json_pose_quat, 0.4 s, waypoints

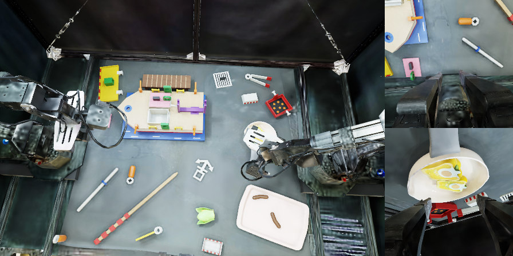R 92 -249 61, 52 -5 -85, 34 93 16, 61. L 8 276 235, 0 -16 -99, -100 0 0, 23. Camera -208 -18 899, 35 2 -94, 6 -100 0
{"right": {"position": [0.092, -0.249, 0.061], "rotation": [0.271, 0.189, 0.943, 0.030], "gripper": 0.061}, "left": {"position": [0.008, 0.276, 0.235], "rotation": [0.058, 0.706, -0.704, 0.057], "gripper": 0.023}}

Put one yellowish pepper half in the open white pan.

{"right": {"position": [0.119, -0.253, 0.023], "rotation": [0.274, 0.198, 0.941, 0.026], "gripper": 0.063}, "left": {"rotation": [0.058, 0.705, -0.705, 0.057]}}
